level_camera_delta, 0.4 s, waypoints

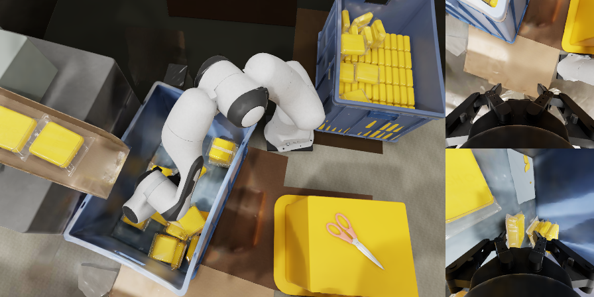R -138 1085 275, 47 66 59, 41 -75 52, 61. L -74 842 -290, 0 100 0, 100 0 -1, 85. Camera 1152, 0 94 33, 100 0 0

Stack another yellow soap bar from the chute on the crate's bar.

R487510483500500500524 L500500500500500500501
